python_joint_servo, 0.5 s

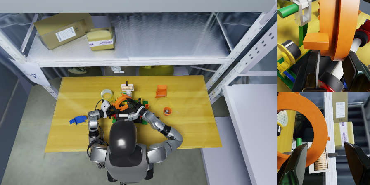R joints -44 -47 32 -35 -30 13 25, 310 9 243, 63 77 -10, 15 0 99, 49. L joints -33 23 15 -27 -2 68 -73, 299 81 158, 45 -84 -32, -83 -52 21, 28. Camera -82 -38 1116, 46 -2 -89, 0 -100 2
right.servo_j([-0.768, -0.822, 0.555, -0.609, -0.522, 0.220, 0.432])
right.gripper.move(0.049)
left.servo_j([-0.578, 0.403, 0.256, -0.477, -0.032, 1.186, -1.279])
left.gripper.move(0.028)

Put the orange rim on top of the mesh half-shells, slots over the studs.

right.servo_j([-0.760, -0.788, 0.609, -0.608, -0.579, 0.251, 0.419])
right.gripper.move(0.050)
left.servo_j([-0.567, 0.401, 0.244, -0.475, -0.039, 1.164, -1.285])
left.gripper.move(0.000)
